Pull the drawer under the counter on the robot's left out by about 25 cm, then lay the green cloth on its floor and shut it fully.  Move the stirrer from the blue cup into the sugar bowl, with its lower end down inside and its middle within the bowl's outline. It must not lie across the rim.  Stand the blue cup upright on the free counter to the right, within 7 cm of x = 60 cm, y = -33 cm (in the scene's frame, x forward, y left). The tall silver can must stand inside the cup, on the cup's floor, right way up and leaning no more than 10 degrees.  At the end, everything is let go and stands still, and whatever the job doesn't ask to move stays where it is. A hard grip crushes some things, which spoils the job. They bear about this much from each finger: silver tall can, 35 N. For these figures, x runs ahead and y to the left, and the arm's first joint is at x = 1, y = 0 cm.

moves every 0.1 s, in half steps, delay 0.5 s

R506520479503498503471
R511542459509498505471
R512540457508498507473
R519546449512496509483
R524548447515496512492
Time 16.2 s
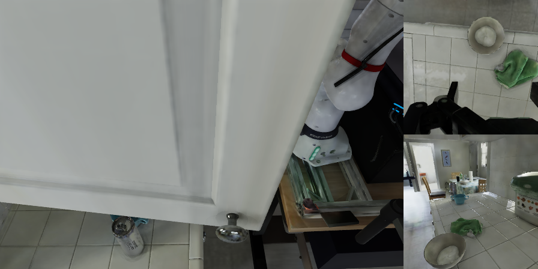C549 R482612448504599516509516402084e597536413

R528552442516496515500
R525540456512498513500
R528540455512496513500
R526544454514496514500
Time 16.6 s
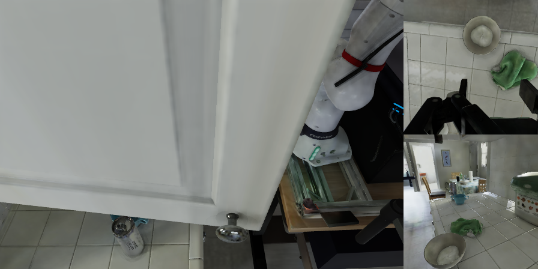C549 R482619442503598518511518402055e599536412

R527552446516496515500
R523540457513498511500
R523542455512496513500
R521544455514496514500
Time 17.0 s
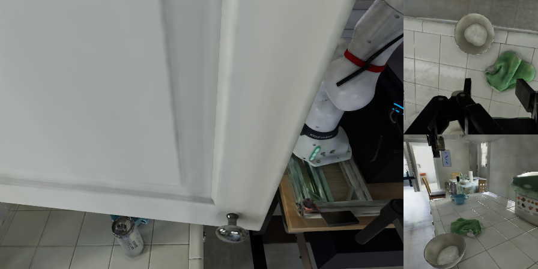C549 R484626435500597523512523403055e602536411

R522550446516496515500
R521538457512498513500
R520540454512496513500
R520542454512496513500
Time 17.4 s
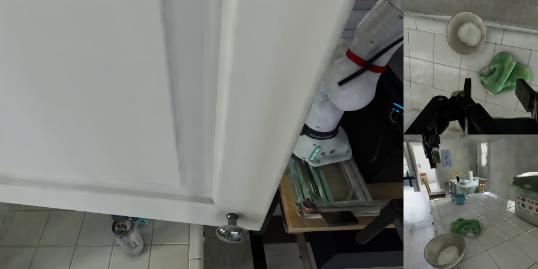C549 R487635426495596529513529405055e606536409

R520550448513496516500
R518538458510496512500
R517542455510496512500
R514546452512496513500
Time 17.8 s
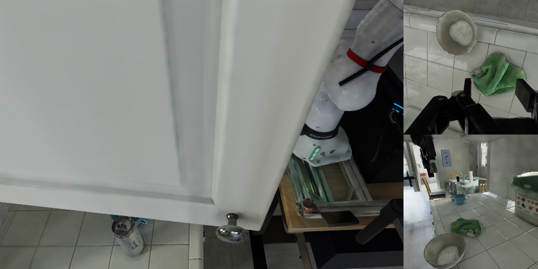C549 R490643418491594534513535407055e607537407

R514556446514496514500
R511546455511496511500
R511550453509496510500
R508554450511496511500
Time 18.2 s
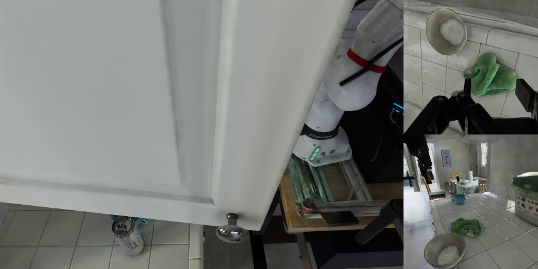C549 R493650411486592538514540409055e607537406

R509560442513496511500
R507550453509498510500
R506554451507498509500
R505556448507496509500
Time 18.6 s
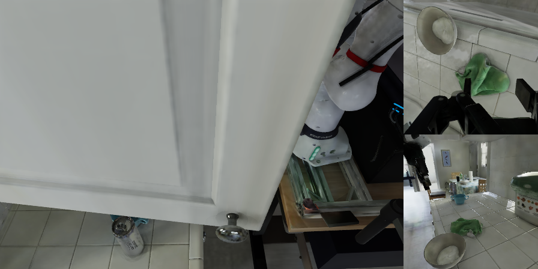C549 R496658402480588543513546412055e605537403

R506562440511496511500
R501550451507496509500
R500552449508498507500
R496552447510498508500
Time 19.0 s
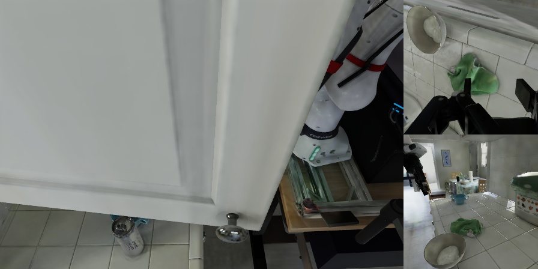C549 R498664395476585548513552415055e600536401

R497558439514498509500
R495548451510500508500
R497552445510500508500
R499554442512500509500
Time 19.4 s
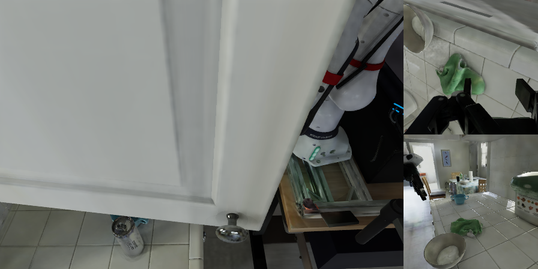C549 R501673387471581550513555418055e592537399

R502560432515498510500
R500550442512498509500
R501556441512498509500
R499558440512498509500
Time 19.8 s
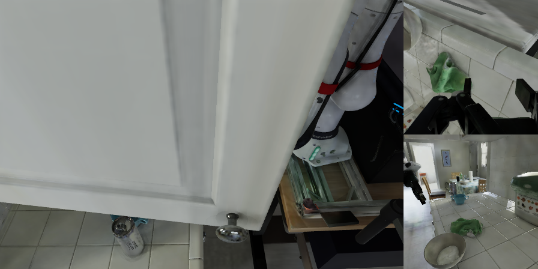C549 R504681379467578553512560421055e578539397

R500564432513498511500
R498552444510498508500
R500558442512498509500
R498560444513498511500
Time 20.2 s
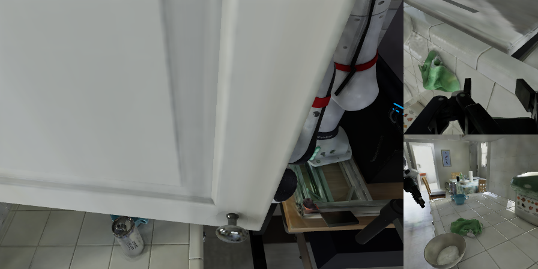C549 R506689371463573557511565425055e565544393

R499566435515498512500
R496554447511498511500
R498558444513498511500
R496560443513498511500
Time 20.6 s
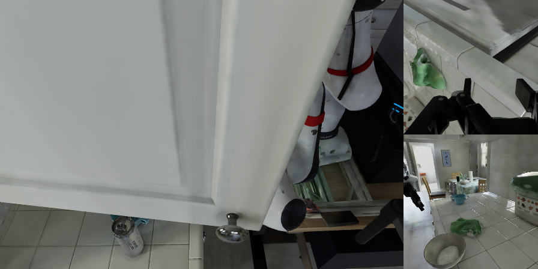C549 R508697362459569560511568428055e553552387

R499564435514498514500
R497552445513498511500
R497558445515498512500
R493564444518496515500
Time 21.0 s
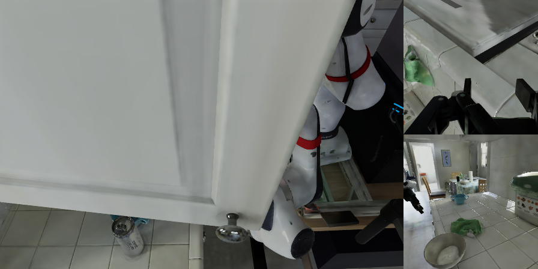C549 R511705354456565562510572432055e545562378

R492568443519494518500
R488576448517496517500
R483576459514496514500
R477568470511498511500
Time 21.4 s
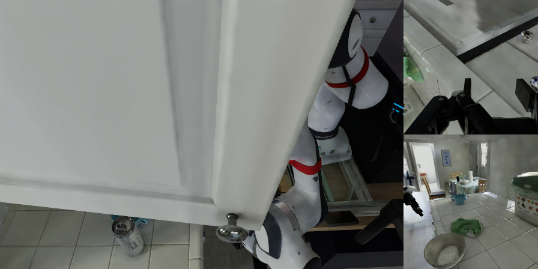C549 R513713346452559565508576436055e542573368

R472554477509500510500
R473542481507500509500
R476526484505500508500
R479518488505498508500
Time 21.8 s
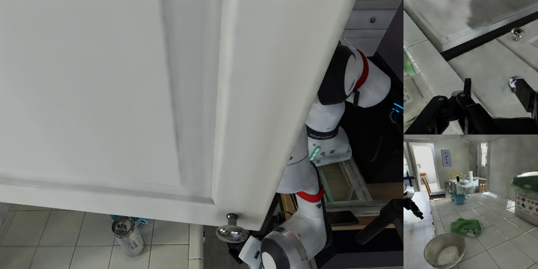C549 R514721340448553567506581441055e541584359

R480514490506498507500
R479512492506498507500
R479514492508498507500
R479514492508496507500
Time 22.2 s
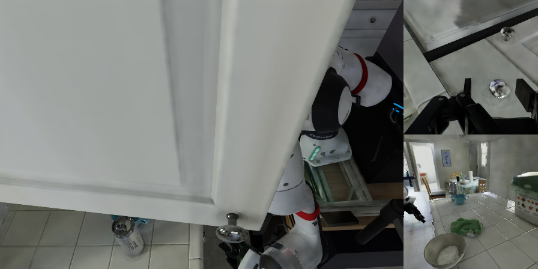C549 R512731337446549568504582444055e541595353

R481514493508496507500
R483510494506496507500
R485502494504498506500
R485498494505498504500
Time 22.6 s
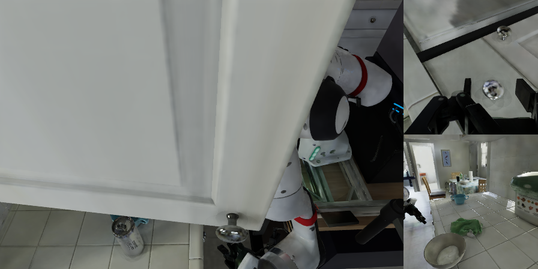C549 R511733337446548569503583444055e541598352

R485494494505498504500
R487494495505498504500
R489494496505498504500
R491496496503496503500
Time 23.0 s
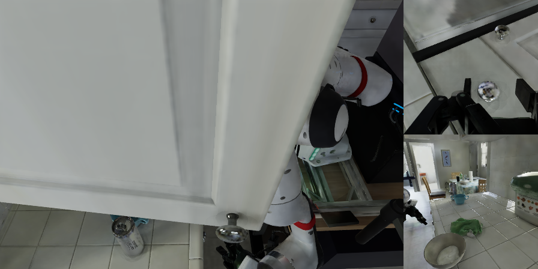C549 R510736337445547569502584445055e542601351

R493498497
R496498499
hold
hold
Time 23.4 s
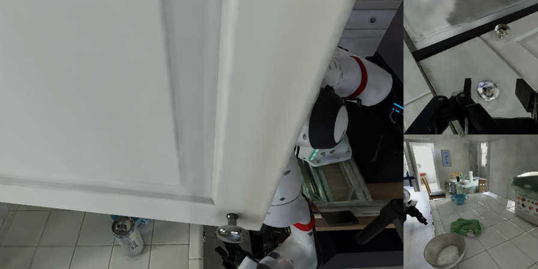C549 R509736336445546570501584446055e542602351

hold
R482506508
R463512518
R450518526
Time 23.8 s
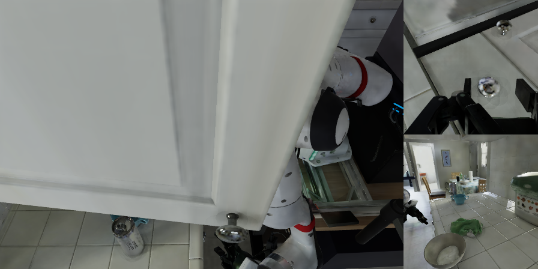C549 R508735336443544569501585447055e542603350

R444524530
R450530526498502495500
R457532522496504494500
R474528512494502493500
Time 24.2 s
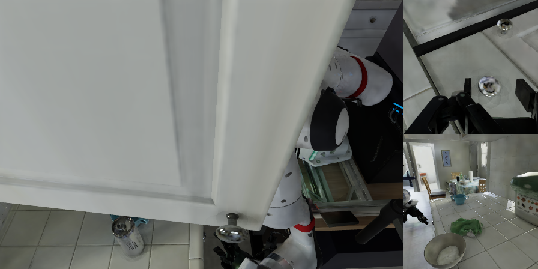C549 R507735336442544569501585447055e542603350

R488524504494502493500
R498520499493502495460
R501516496493502495460
R503516497493500495460
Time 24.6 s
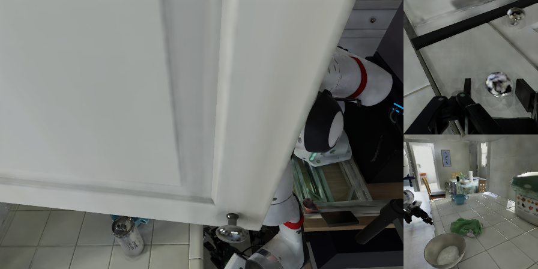C549 R499736341441541570499586449055e540604351

R501510503495502496460
R502504507497502497464
R502504507497502497464
R531504508498506495464
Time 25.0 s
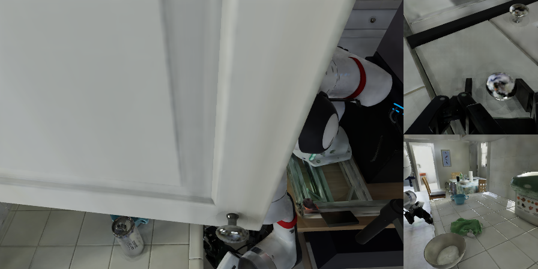C549 R496738341442542570500586449043e539605352

R561504508497508492490
R561504508497508492490
R591504509497512490490
R614504509498516489490
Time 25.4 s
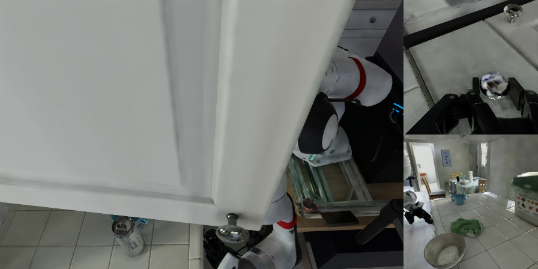C549 R496739341442543570500585448037e539605352

R633504510498518489490
R644504510496518488490
R648504509496518488490
R647504508495518490490
R644504510495518490490
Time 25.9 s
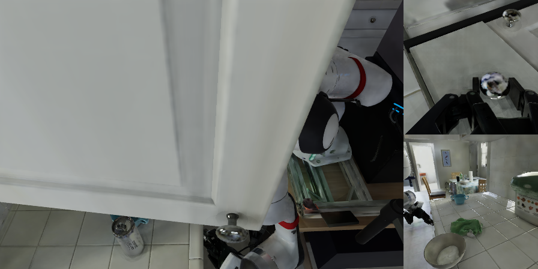C549 R501739341444543571501586448037e540605352

R642504509497518490490
R639504510497518490490
R638504509497518490490
R638502509497518490490
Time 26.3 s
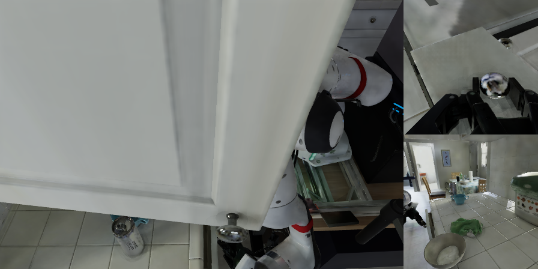C549 R516739341451545574501586448037e542604350

R638502509497518490490
R638502509497520490490
R638502509497520490490
R627502510497518490490
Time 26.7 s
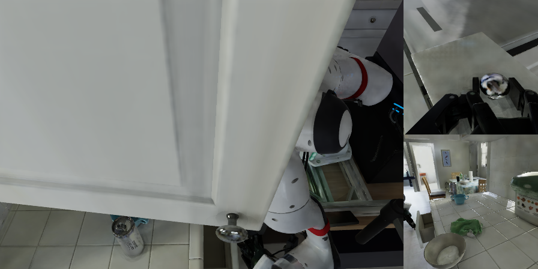C549 R530739342456547576502586448037e544604348

R610502508498518493490
R595502508498516493490
R574502509498514495490
R559502507497512497490
